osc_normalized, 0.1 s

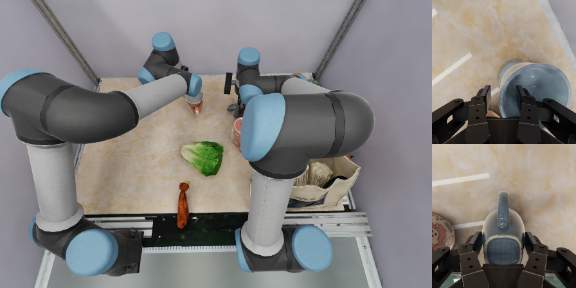R 596 -164 69, 1 1 -100, 99 -14 1, 56. L 701 111 80, 12 -8 -99, 81 -57 15, 34. Camera -7 -45 909, 44 0 -90, -2 -100 -1

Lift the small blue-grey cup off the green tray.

[-0.001, 0.011, 0.071, 0.020, 0.028, -0.018, 0.63, -0.004, -0.003, 0.074, -0.004, -0.015, -0.004, -0.74]
